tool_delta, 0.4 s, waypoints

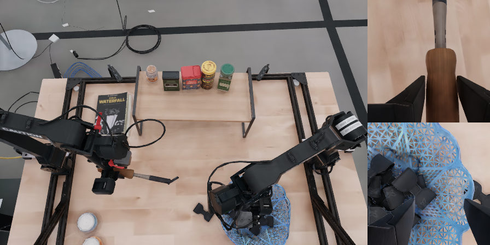R 154 936 126, -7 97 -24, -100 -7 1, 47. L -196 877 238, 34 93 -14, -12 -11 -99, 30. Camera 1033, 0 91 42, 100 0 0

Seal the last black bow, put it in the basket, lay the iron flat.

R476592502513487437501 L500500500500500500470
